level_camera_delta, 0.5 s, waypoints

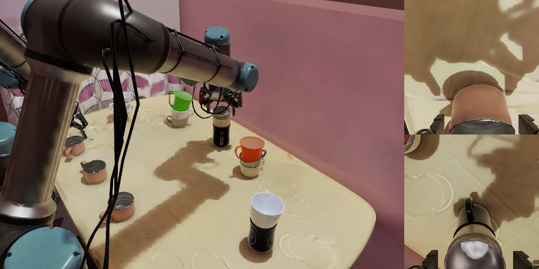R 68 517 1011, 8 95 29, -98 2 21, 86. L -472 622 970, 43 78 -45, 72 0 69, 88. Camera 655, 0 52 86, 100 0 0

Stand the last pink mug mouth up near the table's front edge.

R496402484500500500500 L504436488501500500499
